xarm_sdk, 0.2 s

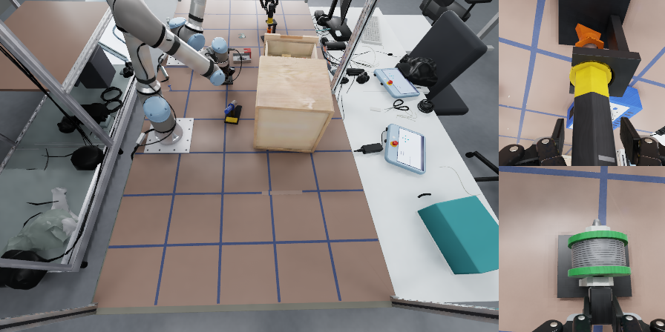R 308 47 68, 1 37 -93, 100 8 4, 21. L 629 581 198, 20 -56 -80, 94 35 -1, 55. Camera 424 -1124 996, 2 48 -88, 100 -2 2
right.set_servo_cartesian([307.9, 47.0, 68.2, 177.7, -21.9, 95.3])
right.set_gripper_position(198)
left.set_servo_cartesian([628.6, 580.5, 197.7, -179.2, 36.4, 110.9])
left.set_gripper_position(529)

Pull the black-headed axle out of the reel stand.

right.set_gripper_position(3)
left.set_servo_cartesian([616.2, 607.9, 241.8, -179.3, 36.5, 110.8])
left.set_gripper_position(549)
